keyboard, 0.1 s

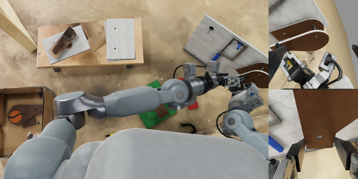R 469 1048 248, 34 66 67, 71 28 -64, 48. L 407 908 240, 91 30 29, 39 -87 -31, 101. Camera 1190, 0 98 20, 100 0 0

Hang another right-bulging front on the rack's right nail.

R> d1 w1 x43
